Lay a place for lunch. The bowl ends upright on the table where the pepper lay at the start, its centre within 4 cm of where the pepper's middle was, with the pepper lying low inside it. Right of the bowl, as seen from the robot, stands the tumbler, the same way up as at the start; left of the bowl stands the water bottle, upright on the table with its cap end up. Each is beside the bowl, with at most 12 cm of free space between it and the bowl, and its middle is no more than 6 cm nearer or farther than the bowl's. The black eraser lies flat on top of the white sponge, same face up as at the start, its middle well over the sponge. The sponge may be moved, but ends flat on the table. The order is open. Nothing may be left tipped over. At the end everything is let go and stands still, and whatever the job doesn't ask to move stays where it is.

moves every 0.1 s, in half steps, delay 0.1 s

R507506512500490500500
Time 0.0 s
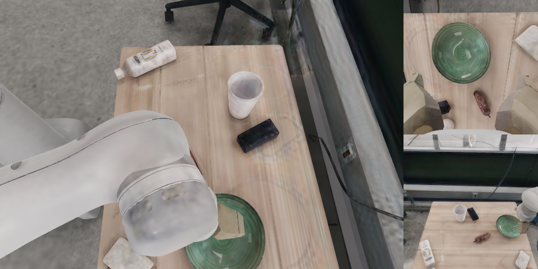C563 R499629266518598496402518495160e402530253

R513512525498480502500
R525524551498460504490
R536532572496444504490
R544540584496438504486
R544542588496434506490
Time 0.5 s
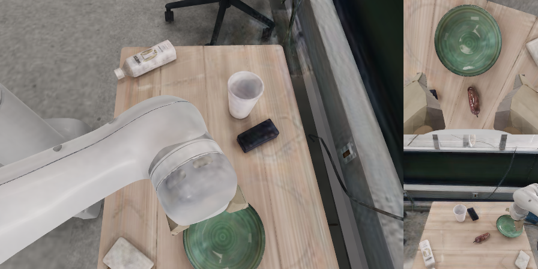C563 R506635278516599500411515457147e411533255

R543542590496434506486
R545542592496434504490
R545542590496434504487
R543542590496434506491
R545544592496436506487
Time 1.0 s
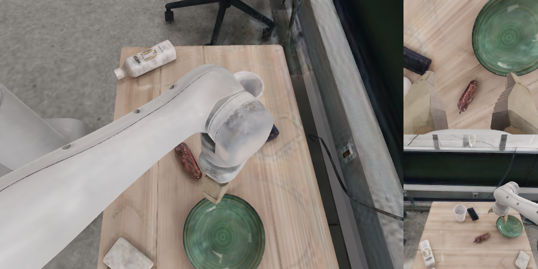C563 R518645300511599504453509412126e431542262

R547548593496438506491
R549552599496438506488
R551556601496440506491
R545558594496438506487
R540558586494436506491
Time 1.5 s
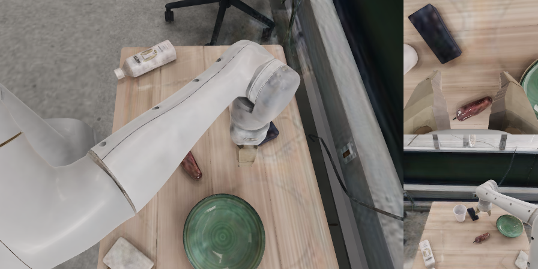C563 R531657324504600505509504400106e450553275

R531554566494442504488
R523550551496448504492
R515538527498466504494
R507528514498482502500
R502514504498492500500
